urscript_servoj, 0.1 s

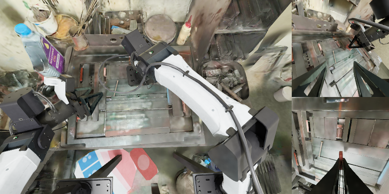R joints 35 131 114 -58 -6 29, 406 48 79, 16 25 -96, 15 -96 -22, 8. L joints 11 77 36 0 48 4, 342 200 139, 63 -64 -44, -47 -77 44, 64. Camera 194 29 605, 26 -2 -97, -4 -100 1
servoj([0.6102, 2.2779, 1.9968, -1.0114, -0.1081, 0.4978]) # right
rq_move(235) # right
servoj([0.2004, 1.3492, 0.6242, -0.0022, 0.8450, 0.0779]) # left
rq_move(89) # left

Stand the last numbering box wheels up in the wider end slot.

servoj([0.6877, 2.3490, 2.0413, -0.9399, 0.2897, 0.5974]) # right
rq_move(255) # right
servoj([0.3687, 1.3608, 0.8037, -0.3837, 0.6245, 0.3676]) # left
rq_move(88) # left
